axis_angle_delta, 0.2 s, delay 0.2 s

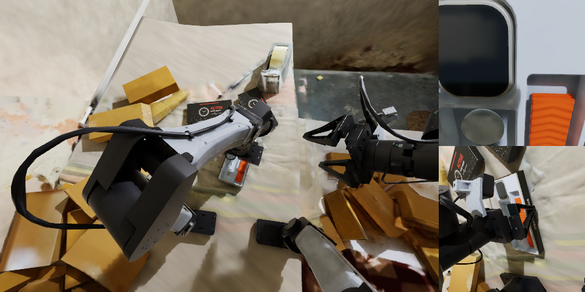R 209 -168 212, 30 59 -75, -44 -61 -66, 98. L 239 9 22, 1 -1 -100, -22 -98 1, 97. Camera 64 19 565, 35 12 -93, 13 -99 -8

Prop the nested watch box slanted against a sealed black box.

right position: 0.0 0.0 0.0; rotation: -0.91 -0.40 -0.02 0.1; gripper: 9.8
left position: 0.0 0.0 -0.1; gripper: 8.8
